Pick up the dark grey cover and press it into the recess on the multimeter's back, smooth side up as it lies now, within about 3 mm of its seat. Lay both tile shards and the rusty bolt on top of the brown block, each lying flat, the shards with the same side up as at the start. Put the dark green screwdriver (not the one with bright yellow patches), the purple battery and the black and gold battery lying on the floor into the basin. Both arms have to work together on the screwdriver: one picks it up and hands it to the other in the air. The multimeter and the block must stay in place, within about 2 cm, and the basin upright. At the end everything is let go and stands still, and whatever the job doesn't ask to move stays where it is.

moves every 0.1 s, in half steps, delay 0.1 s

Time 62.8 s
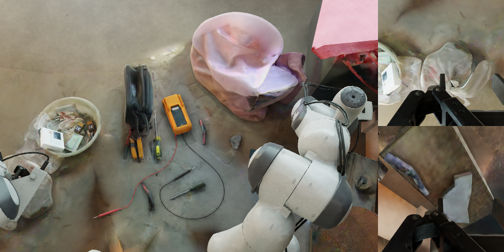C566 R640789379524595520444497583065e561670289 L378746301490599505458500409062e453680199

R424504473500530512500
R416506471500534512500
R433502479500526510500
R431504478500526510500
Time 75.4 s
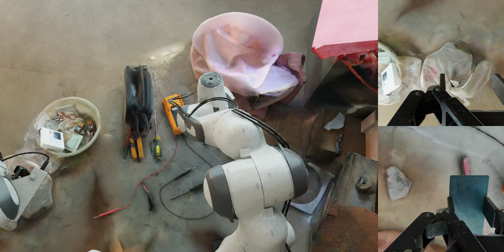C566 R522807384504600498403504524042e539671293 L378746301490599505458500409062e453680199

R423488538495456507490
R433490532495462507490
R424488536495460507490
R415486540495458507490
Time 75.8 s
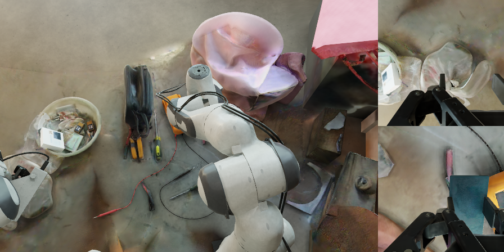C566 R514804389504600497400504506042e535673296 L378746301490599505458500409062e453680199

R424488534495462507490
R424488534495464507490
R431490531495466507490
R435492530497468507490
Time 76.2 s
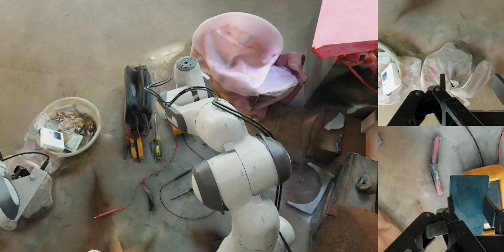C566 R505802393505600496401504488042e532675299 L378746301490599505458500409062e453680199

R440494527497472507490
R451498519497478507490
R456498516497482507490
R461498513497484507490
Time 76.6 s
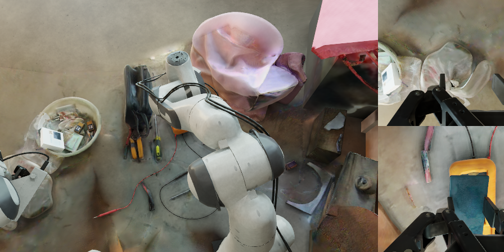C566 R500800397505600495403504478042e530677301 L378746301490599505458500409062e453680199

R461498511497484507490
R461498511497484507490
R462498509497484507490
R462498509497486507490
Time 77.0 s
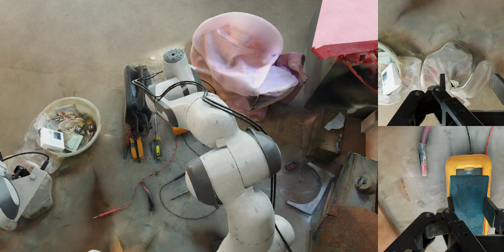C566 R497800398506600495404504473042e529678302 L378746301490599505458500409062e453680199

R466498508497486507490
R471500504497490507490e503508515
R475502503497492507490
R481502502497494507490
